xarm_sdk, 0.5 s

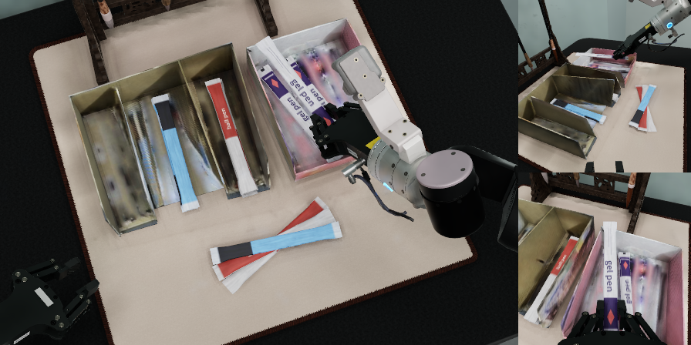R 531 -143 91, 73 26 -64, 34 -94 1, 17. L 403 204 121, 40 -79 -46, -89 -45 0, 28. Camera 179 49 1000, 31 -9 -95, -28 -96 0
right.set_servo_cartesian([531.4, -143.0, 90.8, 179.0, -50.5, 20.9])
right.set_gripper_position(201)
left.set_servo_cartesian([402.6, 203.6, 121.1, 179.8, -62.4, -62.9])
left.set_gripper_position(327)

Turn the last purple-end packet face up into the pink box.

right.set_servo_cartesian([532.8, -142.0, 52.2, 179.8, -45.9, 20.0])
right.set_gripper_position(153)
left.set_servo_cartesian([402.7, 203.6, 121.4, 179.9, -62.4, -62.9])
left.set_gripper_position(324)
